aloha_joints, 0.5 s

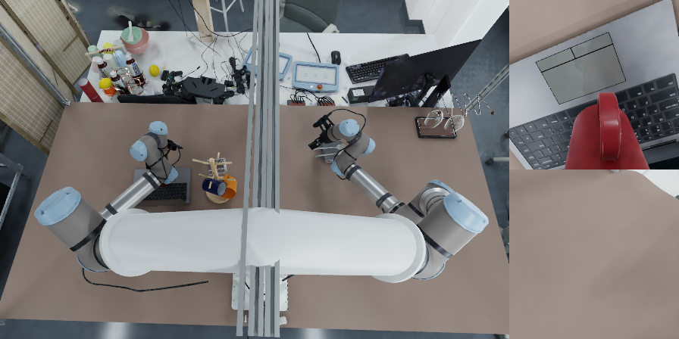R joints 56 -57 70 -41 124 18, 690 -282 118, 27 36 -89, 71 -70 -6, 88. L joints -58 -109 -99 -61 -131 -6, 463 501 133, -36 17 -92, -31 -95 -5, 71. Camera -171 -4 1634, 41 2 -91, 2 -100 -1
[-1.010, -1.910, -1.724, -1.066, -2.291, -0.101, 0.81, 0.975, -1.002, 1.224, -0.714, 2.168, 0.321, 1.00]

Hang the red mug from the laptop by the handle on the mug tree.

[-1.007, -2.201, -2.000, -0.450, -2.100, -0.267, 0.35, 0.975, -1.002, 1.224, -0.714, 2.168, 0.321, 1.00]
